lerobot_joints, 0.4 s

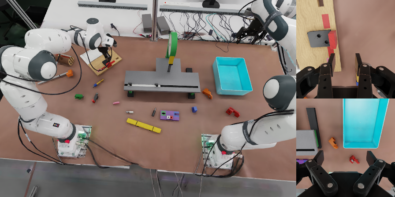R joints 0 2 -5 -93 0 91 -5, 549 -569 427, -8 -1 -100, 3 -100 0, 88. L joints -10 19 -7 -113 2 133 31, 588 350 156, 1 0 -100, -75 -66 -1, 37. Camera -163 -22 1113, 41 2 -91, 7 -100 1
{"right_j1.pos": 0.2, "right_j2.pos": 2.1, "right_j3.pos": -4.5, "right_j4.pos": -93.2, "right_j5.pos": -0.4, "right_j6.pos": 91.5, "right_j7.pos": -4.9, "right_grip.pos": 100, "left_j1.pos": -9.7, "left_j2.pos": 19.1, "left_j3.pos": -6.5, "left_j4.pos": -113.2, "left_j5.pos": 2.4, "left_j6.pos": 132.8, "left_j7.pos": 30.7, "left_grip.pos": 42}

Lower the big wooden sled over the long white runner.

{"right_j1.pos": 0.2, "right_j2.pos": 2.1, "right_j3.pos": -4.5, "right_j4.pos": -93.2, "right_j5.pos": -0.4, "right_j6.pos": 91.5, "right_j7.pos": -4.9, "right_grip.pos": 100, "left_j1.pos": -8.7, "left_j2.pos": 27.8, "left_j3.pos": -4.5, "left_j4.pos": -109.4, "left_j5.pos": 2.3, "left_j6.pos": 137.6, "left_j7.pos": 29.0, "left_grip.pos": 42}
